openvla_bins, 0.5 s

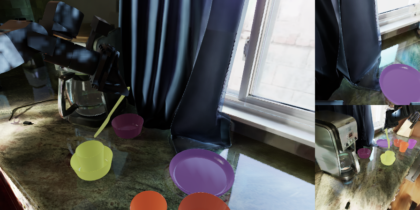R -89 -37 553, 83 24 50, 36 45 -81, 17. Camera 474, 0 -88 -47

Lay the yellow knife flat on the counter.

129 130 128 127 127 129 0
